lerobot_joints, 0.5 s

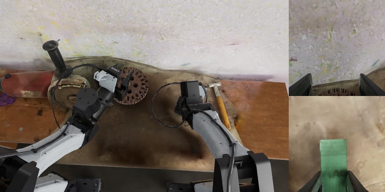R joints 10 88 45 -24 11 27, 327 -206 52, 42 -13 -90, -33 -94 -2, 29. L joints -24 83 30 49 3 3, 386 51 220, 89 -44 -6, -45 -89 -5, 55. Camera 40 -41 822, 39 2 -92, 5 -100 0
{"right_j1.pos": 9.7, "right_j2.pos": 87.7, "right_j3.pos": 45.3, "right_j4.pos": -23.9, "right_j5.pos": 11.4, "right_j6.pos": 26.9, "right_grip.pos": 29, "left_j1.pos": -23.7, "left_j2.pos": 82.6, "left_j3.pos": 30.4, "left_j4.pos": 49.0, "left_j5.pos": 2.7, "left_j6.pos": 3.2, "left_grip.pos": 56}

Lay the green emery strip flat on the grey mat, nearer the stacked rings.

{"right_j1.pos": 9.8, "right_j2.pos": 91.1, "right_j3.pos": 40.7, "right_j4.pos": -17.8, "right_j5.pos": 12.3, "right_j6.pos": 27.2, "right_grip.pos": 50, "left_j1.pos": -23.7, "left_j2.pos": 82.6, "left_j3.pos": 30.4, "left_j4.pos": 49.0, "left_j5.pos": 2.7, "left_j6.pos": 3.2, "left_grip.pos": 56}
